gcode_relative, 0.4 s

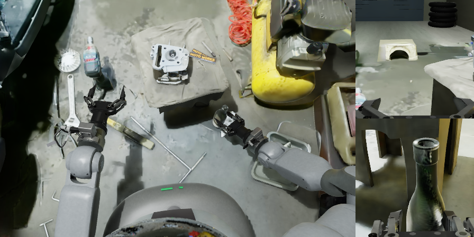R 501 -216 112, 71 52 -47, 58 -81 0, 50. L 541 207 388, 95 -15 -28, -15 -99 2, 97. Camera 122 -8 1252, 31 -2 -95, -5 -100 0

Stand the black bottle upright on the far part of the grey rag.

T1 G91 G1 X-26.2 Y-19.8 Z23.6 A0.0 B0.0 C0.0 S7.4
